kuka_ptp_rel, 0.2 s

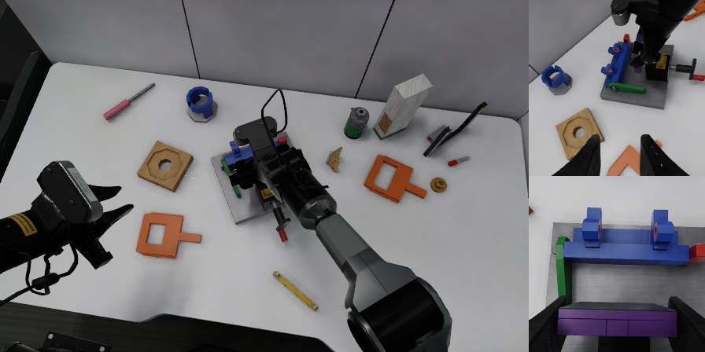R joints 40 124 -97 -5 39 9, 431 20 121, 42 27 -87, 53 -85 -1, 64. L joints -11 52 -51 -23 49 47, 253 196 313, 62 -40 -67, -67 -71 -20, 26. Camera 101 -46 870, 38 6 -92, 16 -99 0

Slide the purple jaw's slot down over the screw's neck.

R: PTP_REL {A1 -0.05, A2 0.35, A3 0.73, A4 -0.19, A5 -1.07, A6 0.23}
R: GRIP(22.6)
L: GRIP(26.0)
